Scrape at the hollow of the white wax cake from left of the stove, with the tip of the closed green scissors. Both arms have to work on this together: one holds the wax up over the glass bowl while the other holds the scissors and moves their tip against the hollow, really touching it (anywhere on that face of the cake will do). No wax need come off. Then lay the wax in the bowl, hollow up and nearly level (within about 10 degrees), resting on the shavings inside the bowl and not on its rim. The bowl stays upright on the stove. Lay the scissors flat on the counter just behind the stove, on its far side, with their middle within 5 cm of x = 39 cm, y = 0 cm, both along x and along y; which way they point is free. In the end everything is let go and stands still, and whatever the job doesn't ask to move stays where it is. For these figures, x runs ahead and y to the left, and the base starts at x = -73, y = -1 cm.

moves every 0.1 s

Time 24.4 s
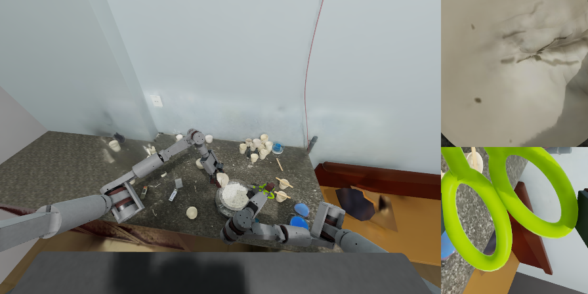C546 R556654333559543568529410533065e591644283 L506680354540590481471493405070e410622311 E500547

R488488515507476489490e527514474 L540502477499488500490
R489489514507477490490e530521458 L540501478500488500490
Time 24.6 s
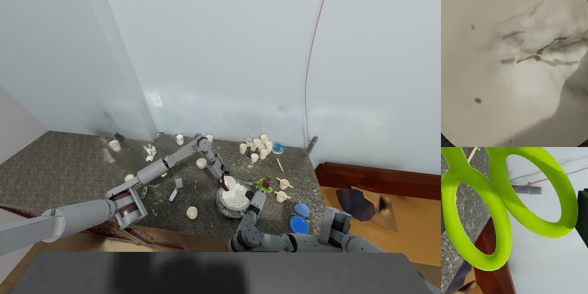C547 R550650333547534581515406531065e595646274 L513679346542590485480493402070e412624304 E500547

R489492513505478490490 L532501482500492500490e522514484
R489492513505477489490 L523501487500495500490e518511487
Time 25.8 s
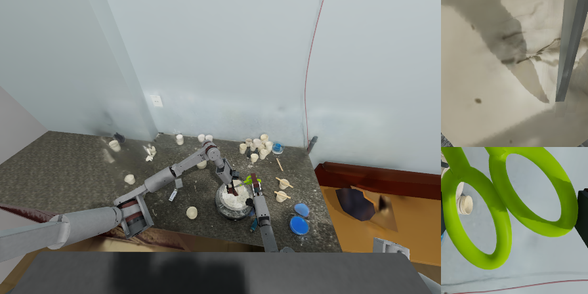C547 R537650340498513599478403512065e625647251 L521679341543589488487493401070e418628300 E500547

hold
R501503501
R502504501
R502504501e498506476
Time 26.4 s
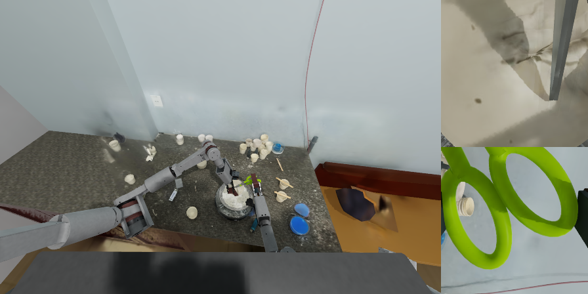C547 R538651341498513599478403512065e625649243 L521679341543589488487493401070e418628300 E500547

R503506500
R502505501e496504477
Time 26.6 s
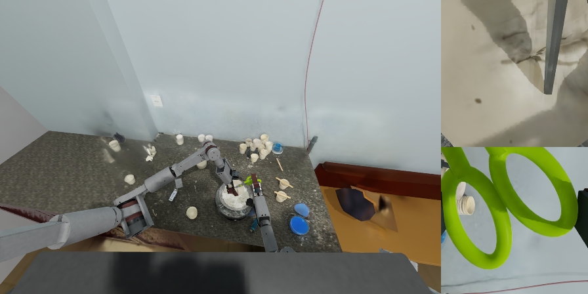C547 R538652341498512599478403512065e625649241 L521679341543589488487493401070e418628300 E500547

R502504501e493506470
R502506499
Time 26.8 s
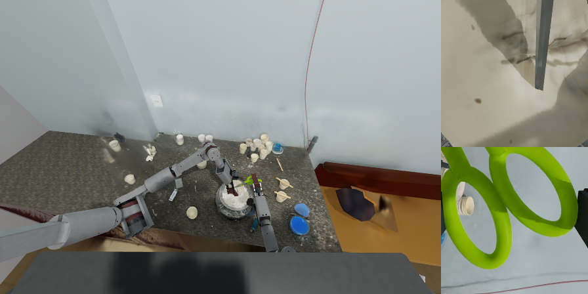C547 R539652341498512599479403511065e624650236 L521679341543589488487493401070e418628300 E500547

R501506499
R500500500
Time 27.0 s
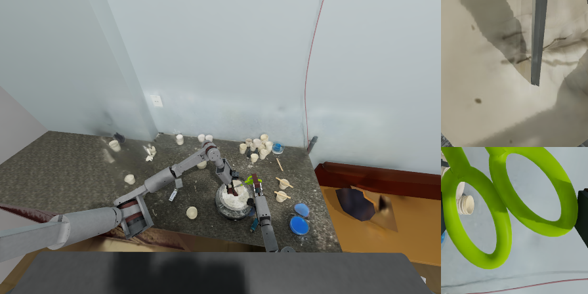C547 R539652342498512599479403511065e624650235 L521680341543590488487493401070e418628300 E500547

R500500500
hold
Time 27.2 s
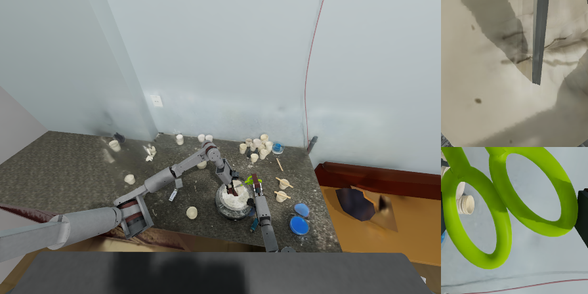C547 R539653342498512599479403511065e624650235 L521680341543590488487493401070e418628300 E500547

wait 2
R504502500
R507503499
R510502498e502500474
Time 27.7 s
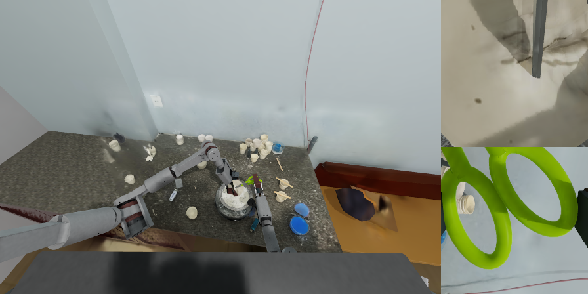C547 R540653341497512599479403511065e625650233 L521680341543590488487493401070e418628300 E500547

R513501498e502500467
R514502498
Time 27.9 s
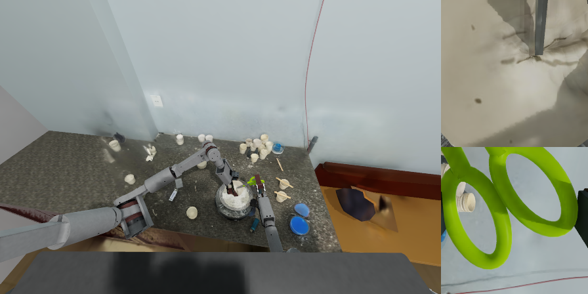C547 R543653341498512599479403511065e625649227 L521680340543590488486493401070e418628300 E500547

R510502498
R501501500e494501483
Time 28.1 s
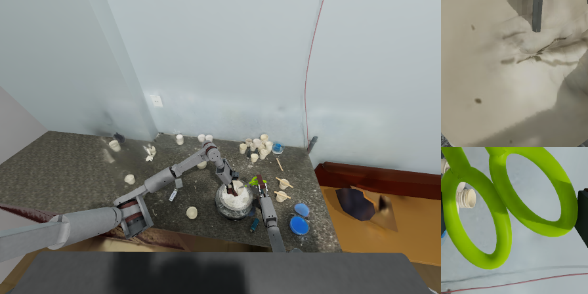C547 R544653341498512599479403511065e627649226 L521680340543590488486493401070e418628300 E500547

R495501501e486504481
R491501501
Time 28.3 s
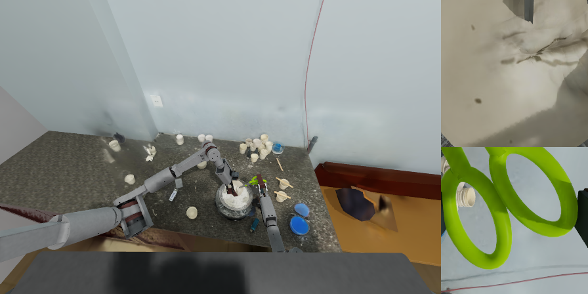C547 R544653341499512599478403511065e623650222 L521680341543590488487493401070e418628300 E500547

R487501501
R489501501
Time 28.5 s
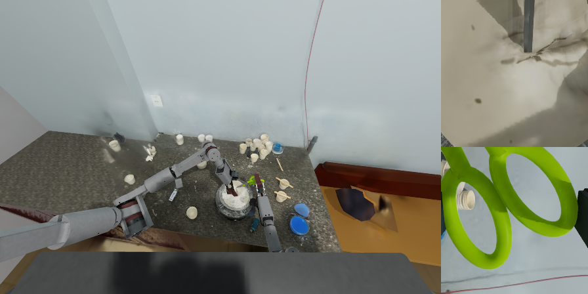C547 R541653342499512599479403511065e621651222 L521680341543590488487493401070e418628300 E500547

R491501501e486504491
R499500500e492501487
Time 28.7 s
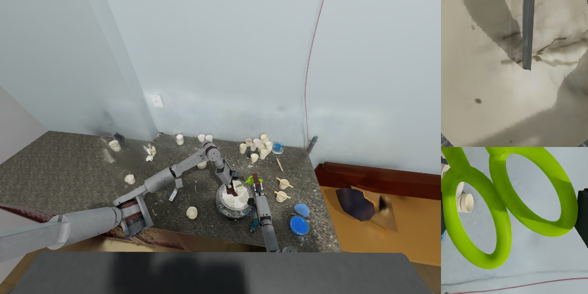C547 R540653342498512599478403511065e618651220 L521680341543590488487493401070e418628300 E500547

R506501499
R510501498
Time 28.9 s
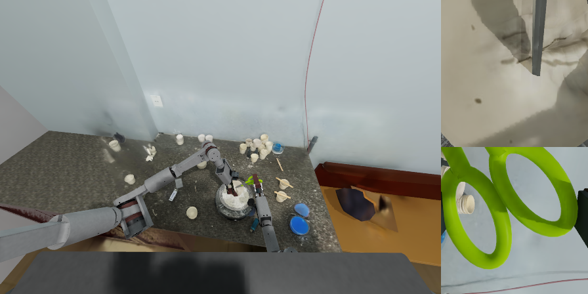C547 R540653341498512599479403511065e618651219 L521680341543590488487493401070e418628300 E500547

R513500498
R511501498
